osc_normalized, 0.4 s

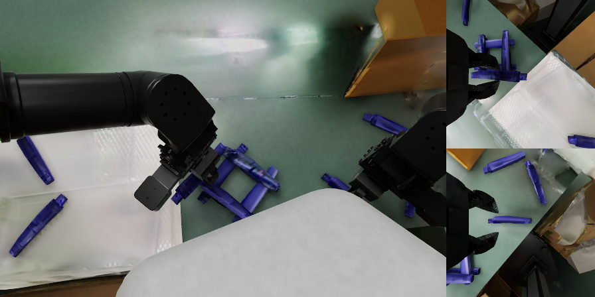R 256 -291 67, 1 0 -100, -63 78 0, 56. L 337 48 90, 0 0 -100, 72 69 0, 31. Camera 144 21 869, 30 -4 -95, -13 -99 0

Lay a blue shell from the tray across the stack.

[-0.044, -0.091, -0.010, 0.004, -0.001, -0.002, -0.22, 0.026, -0.166, 0.004, 0.009, 0.006, 0.019, 1.00]
